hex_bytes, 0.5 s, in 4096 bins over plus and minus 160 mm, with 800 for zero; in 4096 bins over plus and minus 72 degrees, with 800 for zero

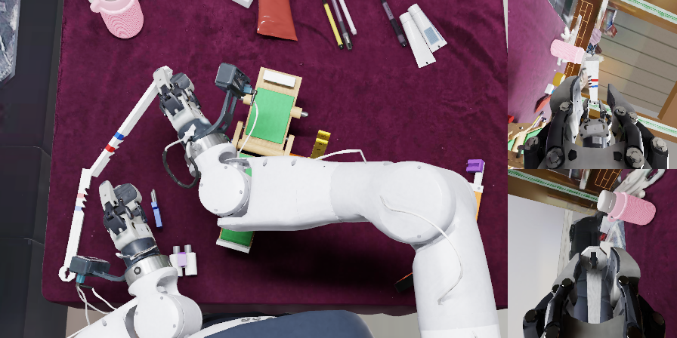R -151 1072 423, -48 17 86, 36 93 2, 31. L -238 1106 238, -46 15 88, -36 -93 -3, 31. Camera 1326, 0 97 24, 100 0 0

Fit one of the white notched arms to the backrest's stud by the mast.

800800800800800800FFF7A17806F57D563D99E732
